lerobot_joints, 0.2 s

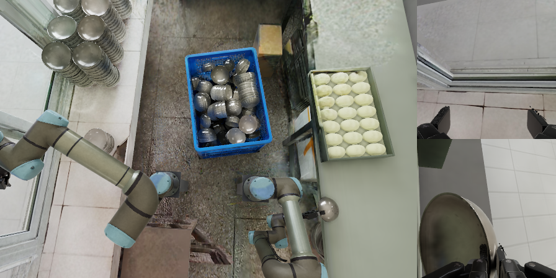R joints -87 -28 131 -41 -28 -148, -116 -652 -64, 27 -86 43, -13 41 90, 12. L joints 149 -100 75 -79 -61 -208, -2 781 434, -30 44 -85, 95 9 -29, 87. Camera -26 -24 1314, 22 4 -97, 5 -100 -3
{"right_j1.pos": -86.7, "right_j2.pos": -28.0, "right_j3.pos": 131.1, "right_j4.pos": -41.1, "right_j5.pos": -28.2, "right_j6.pos": -148.1, "right_grip.pos": 13, "left_j1.pos": 149.0, "left_j2.pos": -100.3, "left_j3.pos": 74.5, "left_j4.pos": -78.7, "left_j5.pos": -60.7, "left_j6.pos": -208.0, "left_grip.pos": 100}

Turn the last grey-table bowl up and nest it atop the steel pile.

{"right_j1.pos": -83.7, "right_j2.pos": -31.0, "right_j3.pos": 131.0, "right_j4.pos": -33.4, "right_j5.pos": -26.9, "right_j6.pos": -154.0, "right_grip.pos": 0, "left_j1.pos": 149.0, "left_j2.pos": -100.3, "left_j3.pos": 74.5, "left_j4.pos": -78.7, "left_j5.pos": -60.7, "left_j6.pos": -208.0, "left_grip.pos": 100}
